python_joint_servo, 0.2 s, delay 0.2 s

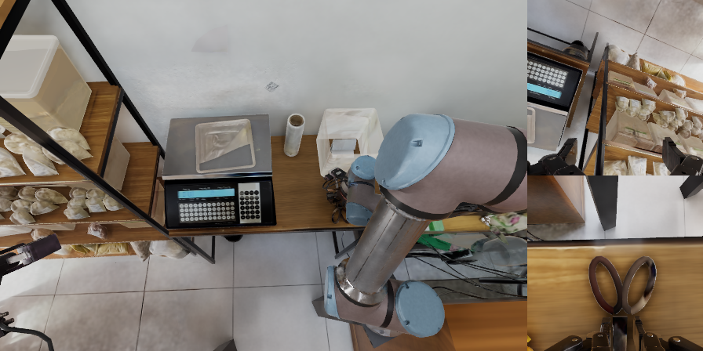R joints 55 -65 146 -170 -90 -12, 356 -392 15, 0 0 -100, 39 92 0, 26. L joints 72 -125 111 -103 -81 -15, 381 365 536, 48 1 -88, 1 100 2, 87. Camera 144 19 1018, 40 -17 -90, -39 -92 0
right.servo_j([0.965, -1.138, 2.541, -2.965, -1.571, -0.202])
right.gripper.move(0.026)
left.servo_j([1.250, -2.188, 1.945, -1.798, -1.405, -0.260])
left.gripper.move(0.087)

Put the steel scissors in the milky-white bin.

right.servo_j([0.965, -1.215, 2.539, -2.885, -1.571, -0.202])
right.gripper.move(0.000)
